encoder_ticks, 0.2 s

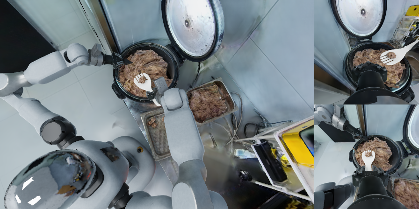R joints -103 -77 74 101 123 -28 -26, 429 106 359, 10 55 -83, 95 -29 -8, 35. L joints 155 -11 -120 -117 -79 38 18, 491 318 314, 68 -43 -59, -54 -84 0, 0. Camera 223 -134 1219, 20 18 -96, 68 -73 0
878,1177,2895,3195,3450,1726,1753,35,3812,1924,683,720,1144,2486,2255,0

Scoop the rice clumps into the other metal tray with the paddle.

886,1178,2891,3200,3464,1715,1767,0,3814,1930,685,731,1148,2483,2260,0
